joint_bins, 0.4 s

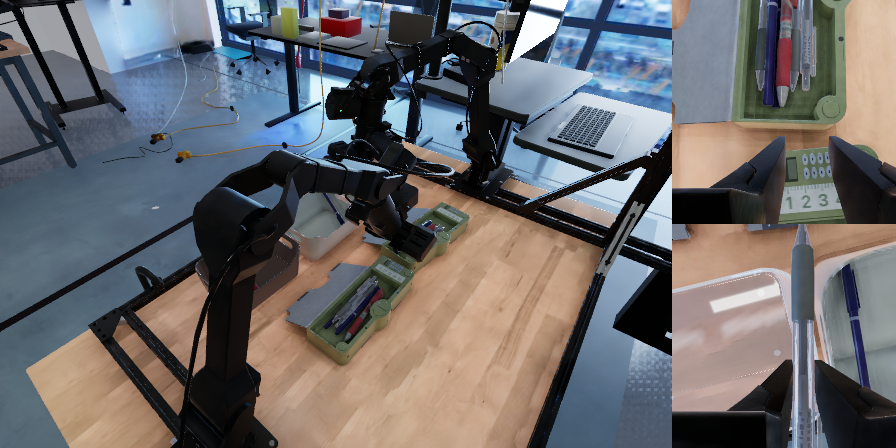R joints -30 108 92 -68 1 -107, 198 -134 143, 7 9 -99, 23 97 10, 10. L joints 3 107 77 -28 4 6, 6 -4 112, -4 -52 -86, -100 9 0, 20. Camera -258 517 629, 49 -59 -64, -77 -63 0

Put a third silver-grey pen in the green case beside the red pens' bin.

149 135 134 138 124 184 0 128 89 86 136 127 124 121
